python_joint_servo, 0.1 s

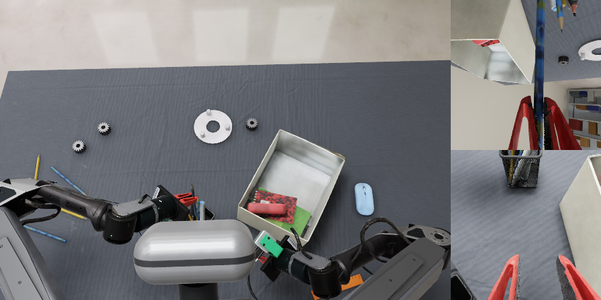R joints 8 121 -5 -68 -86 61, 207 -151 178, 43 48 -76, 75 -66 1, 30. L joints -40 142 -28 46 70 100, 339 32 266, 44 -59 -68, 71 69 -14, 6. Camera 27 -46 1208, 43 -2 -90, -5 -100 0
right.servo_j([0.143, 2.118, -0.082, -1.183, -1.508, 1.064])
right.gripper.move(0.030)
left.servo_j([-0.699, 2.481, -0.492, 0.809, 1.216, 1.739])
left.gripper.move(0.006)

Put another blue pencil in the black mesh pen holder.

left.servo_j([-0.649, 2.480, -0.490, 0.853, 1.232, 1.755])
left.gripper.move(0.000)
